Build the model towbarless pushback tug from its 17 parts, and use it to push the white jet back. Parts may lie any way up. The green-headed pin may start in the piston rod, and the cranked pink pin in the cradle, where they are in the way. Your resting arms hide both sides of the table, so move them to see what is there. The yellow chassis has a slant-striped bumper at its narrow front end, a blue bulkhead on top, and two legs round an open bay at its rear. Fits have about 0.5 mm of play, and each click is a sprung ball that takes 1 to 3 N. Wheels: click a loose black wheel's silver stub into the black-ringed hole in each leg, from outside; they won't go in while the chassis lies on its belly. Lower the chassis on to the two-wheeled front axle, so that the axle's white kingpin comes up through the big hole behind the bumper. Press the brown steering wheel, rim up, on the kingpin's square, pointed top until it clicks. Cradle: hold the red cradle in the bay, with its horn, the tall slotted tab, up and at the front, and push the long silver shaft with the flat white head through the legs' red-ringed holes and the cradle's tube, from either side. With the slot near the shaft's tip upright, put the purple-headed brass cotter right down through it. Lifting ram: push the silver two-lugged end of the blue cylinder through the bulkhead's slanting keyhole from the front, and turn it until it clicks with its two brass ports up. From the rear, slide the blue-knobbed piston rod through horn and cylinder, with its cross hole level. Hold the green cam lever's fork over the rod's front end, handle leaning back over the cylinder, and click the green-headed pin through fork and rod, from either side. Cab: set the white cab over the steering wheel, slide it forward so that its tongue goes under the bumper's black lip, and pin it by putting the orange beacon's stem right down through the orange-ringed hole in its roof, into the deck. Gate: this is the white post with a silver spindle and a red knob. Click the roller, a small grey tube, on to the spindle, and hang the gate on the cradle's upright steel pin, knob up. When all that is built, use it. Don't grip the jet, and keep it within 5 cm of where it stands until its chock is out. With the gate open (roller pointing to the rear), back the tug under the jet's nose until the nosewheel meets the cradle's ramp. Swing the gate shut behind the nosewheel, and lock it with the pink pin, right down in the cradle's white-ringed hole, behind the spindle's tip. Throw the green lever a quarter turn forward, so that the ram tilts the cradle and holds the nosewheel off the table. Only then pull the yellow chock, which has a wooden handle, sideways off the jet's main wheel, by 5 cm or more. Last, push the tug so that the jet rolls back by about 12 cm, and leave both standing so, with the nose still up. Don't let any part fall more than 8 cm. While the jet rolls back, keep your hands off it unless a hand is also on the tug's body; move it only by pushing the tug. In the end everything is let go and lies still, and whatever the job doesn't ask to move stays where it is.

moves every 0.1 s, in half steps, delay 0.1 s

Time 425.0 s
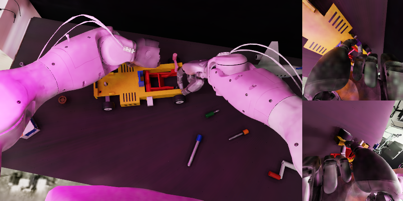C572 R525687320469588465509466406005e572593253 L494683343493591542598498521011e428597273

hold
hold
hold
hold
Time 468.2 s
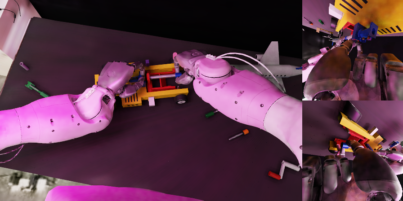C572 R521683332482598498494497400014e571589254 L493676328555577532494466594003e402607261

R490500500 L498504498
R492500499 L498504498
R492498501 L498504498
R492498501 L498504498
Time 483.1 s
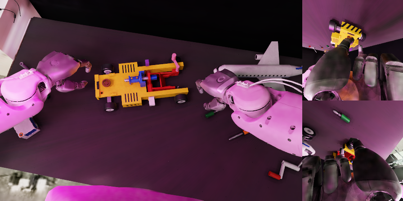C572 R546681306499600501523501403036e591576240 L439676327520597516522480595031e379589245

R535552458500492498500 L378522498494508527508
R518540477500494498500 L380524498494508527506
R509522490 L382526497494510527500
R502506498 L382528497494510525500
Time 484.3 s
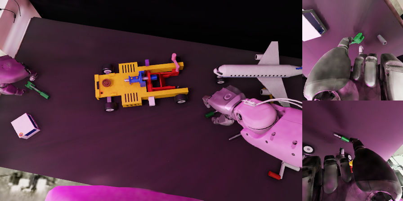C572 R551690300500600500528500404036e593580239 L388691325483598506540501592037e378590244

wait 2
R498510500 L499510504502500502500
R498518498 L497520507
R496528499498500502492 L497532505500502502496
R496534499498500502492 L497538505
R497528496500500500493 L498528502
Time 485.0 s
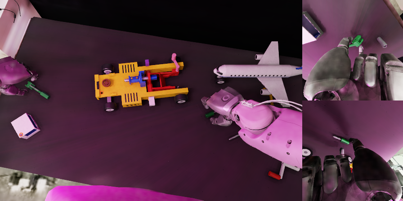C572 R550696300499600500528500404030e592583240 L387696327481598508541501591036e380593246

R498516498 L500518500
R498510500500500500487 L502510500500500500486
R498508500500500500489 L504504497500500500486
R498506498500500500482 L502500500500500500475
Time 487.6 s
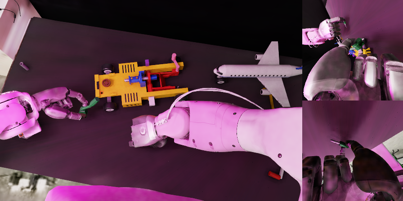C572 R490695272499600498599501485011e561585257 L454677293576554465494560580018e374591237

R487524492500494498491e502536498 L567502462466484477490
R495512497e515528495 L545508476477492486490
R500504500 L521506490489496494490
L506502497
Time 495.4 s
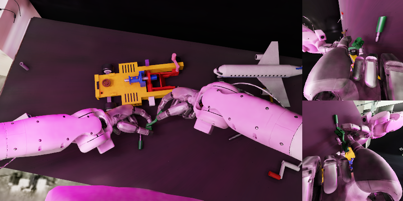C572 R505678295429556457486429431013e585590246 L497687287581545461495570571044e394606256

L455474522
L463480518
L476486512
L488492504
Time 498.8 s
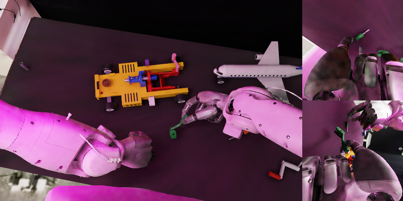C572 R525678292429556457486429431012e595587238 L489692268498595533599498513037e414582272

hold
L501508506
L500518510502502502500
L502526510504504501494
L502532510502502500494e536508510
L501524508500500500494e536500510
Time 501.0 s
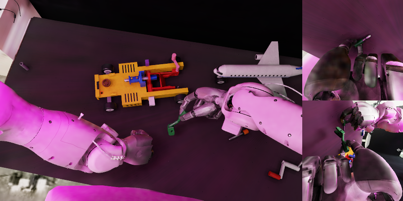C572 R520671296430558458489434426012e593585239 L489700271498594535599498512012e422584274

R433444560532490509490 L499480508499498496490
R429450561534490509490 L501460518499496492490e491464497
R427458561534492510490 L504442550497490482490e474456492
R425460563535494512490 L505432576496488474490
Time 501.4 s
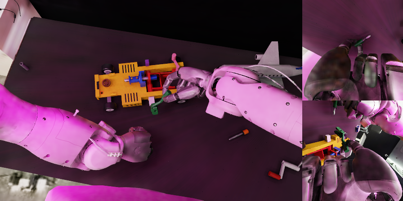C572 R505660309428563469498454411012e587585245 L490693276503594533598491515012e418580273

R426466565535496514490 L493438590499486470490
R426472567535500516490 L484448596501486467490
R438498563533504515490 L471464596501486467490
R451520557531506515490 L461476596503488467490
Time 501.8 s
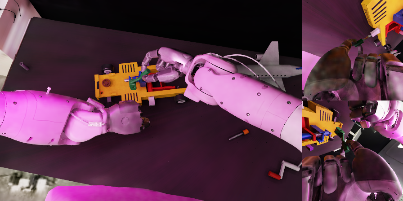C572 R491655324422561486502479402012e578590250 L487682296522591534592469525012e409578270

R471534533518502509490 L460502578504492473490
R488542510505500503490 L462522561505492479490
R496532503 L478520536502496488490
R498522500 L491514518
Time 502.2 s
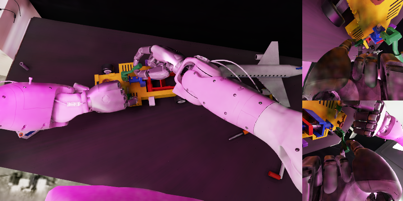C572 R487662328419558491501487401012e571598252 L479684309534586538584454528012e404584268

R500510500 L499504508e493516495
Le489510494
hold
hold
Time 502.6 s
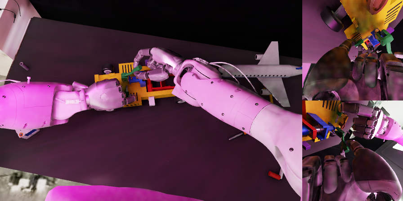C572 R487663328419558491501487401012e571599252 L479684310534586537584454528012e404586267

hold
hold
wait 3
R500502500502498500490
R500504500504494499490
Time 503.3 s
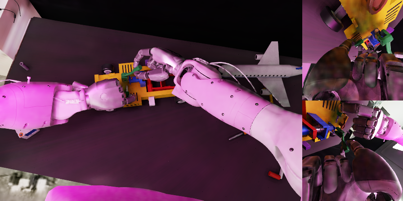C572 R487664328419558491502488401012e570600252 L479684310534586538584454528012e404586267

R500506500
R500506500
R500508500
R498508500
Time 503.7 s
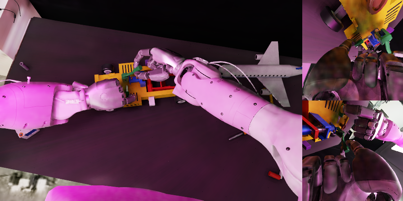C572 R487665328419558490504489401012e570600253 L479684310534586538584454528012e404586267

R498506498
R500506498
R500508500
R500508500
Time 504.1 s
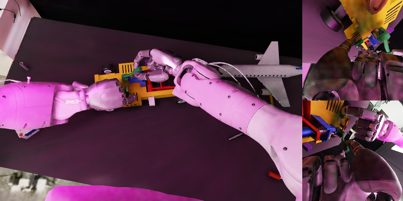C572 R487666328419558490504488401012e569601253 L479684310534586538584454528012e404586267

R500508500
R500506500
R500506500
R500508500
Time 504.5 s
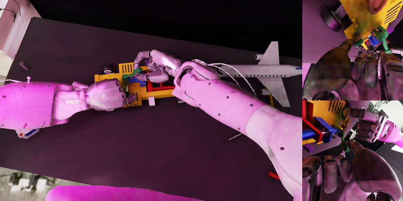C572 R487667328419558490504488401012e568602253 L479684310534586537584454528012e404586267

R500508498
R500506500
R500506500
R500508498
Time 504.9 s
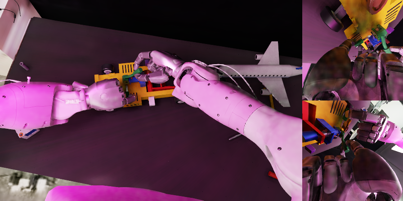C572 R487669328419558490504488401012e568603252 L479684310534586537584454528012e404586267

R500508500
R500506500
R498506500
R500504500
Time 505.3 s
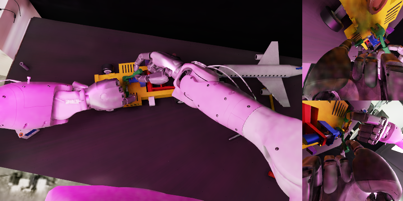C572 R487670328419558490504489401012e567604252 L479684310534586538584454528012e404586267

hold
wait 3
L501500506
R500500500500500502490 L502500512
L503500508
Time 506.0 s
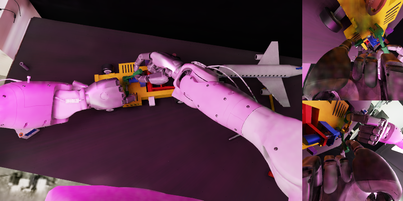C572 R487670328419558490504489401012e567604252 L479684312534586538584454528012e404586267

hold
hold
hold
L500500502
L499500504502498500491
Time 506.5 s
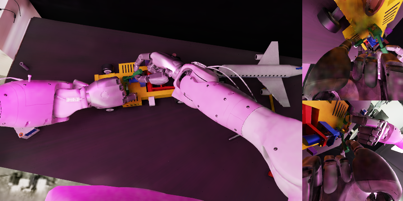C572 R487670328419558490504489401012e567604252 L480684312534586538584454528012e404586268

L499500504
L499500506
L499500508
L499500506e493510495
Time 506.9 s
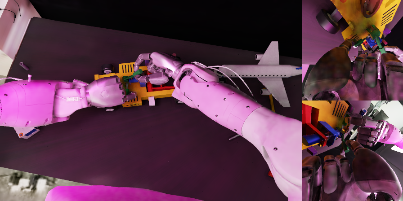C572 R487670328419558490504489401012e567604252 L480684313534586539584454529012e404587268

L499500506e491510493
L497500509
L499500508
L501500506
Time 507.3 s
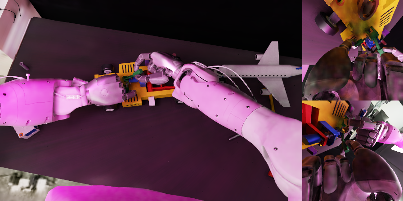C572 R487670328419557490504489401012e567604252 L479685314534586539584454529012e404588267

L499500506
L499500506
L499500506
L499500506e491510495
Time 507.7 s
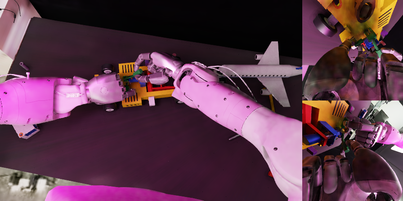C572 R487670328419557490504489401012e567604252 L479685316534586538584454528012e404588267

L499500508e491512493
L499500508
L499500508
L499500504
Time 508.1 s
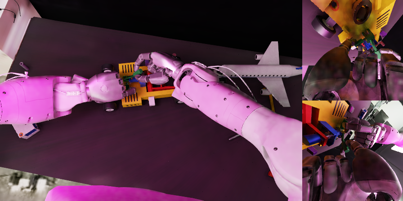C572 R487670328419558490504489401012e567604252 L479685317534586538584454528012e403590267

hold
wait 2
R500500500500500500526
R500500500500500500526
R500500500500500500518
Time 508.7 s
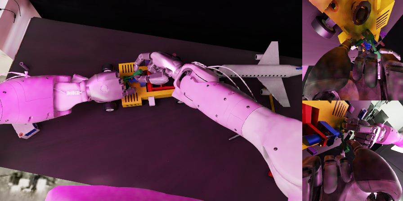C572 R487670328419557490504489401032e567604252 L479685317534586538584454528012e403590267

hold
hold
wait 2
R508494501
R518488501
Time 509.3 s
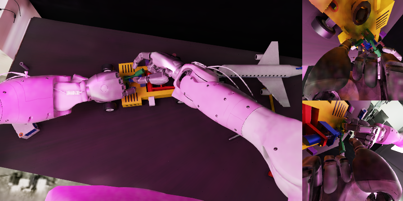C572 R487670328419557490504489401033e568604252 L479685317534586538584454528012e403590267

R531480505
R537474506
R531478505
R521486505
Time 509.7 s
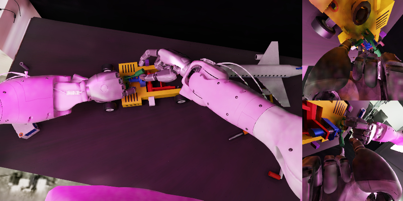C572 R494665329419557490504489401033e572601251 L479685317534586538584454528012e403590267

R511494502
R502498500
R500498500
hold
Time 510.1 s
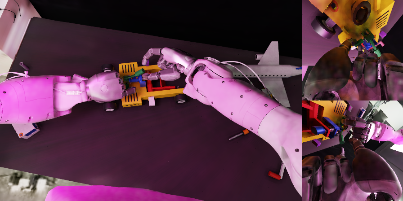C572 R495665329419557490504489401033e573600251 L479685317534586538584454528012e403590267

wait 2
L500500502
L499500506
L501500506502504500491
L501500504
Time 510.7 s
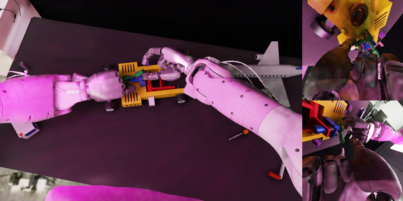C572 R495665329419557490504489401033e573600251 L479684319534585539584453528012e404590267

L501500504
L501500504500504500491
Le493512495
Le491512493
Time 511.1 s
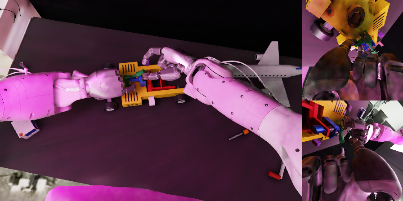C572 R495665329419557490504489401033e573600251 L479684319535585539585453526012e404591267

hold
hold
hold
hold
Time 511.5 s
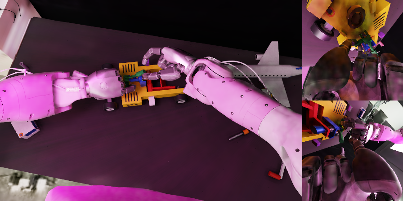C572 R495665329419557490504489401033e573600251 L479684319535585539585453526012e403591266

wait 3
L500500500500500500526
L500500500500500500526
L500500500500500500520
hold
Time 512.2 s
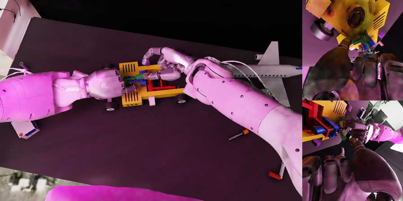C572 R495665329419557490504489401033e573600251 L479684319535585539585453526033e403591266

hold
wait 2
L495492497
L490482491
L486470488
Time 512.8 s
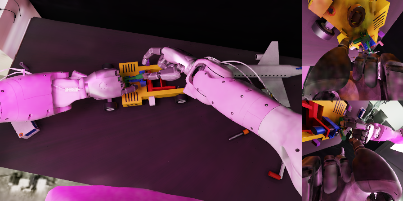C572 R495665329419557490504489401033e573600251 L478683318536585538585453526034e401590265

L483462485
L486468488
L489478494
L495490497
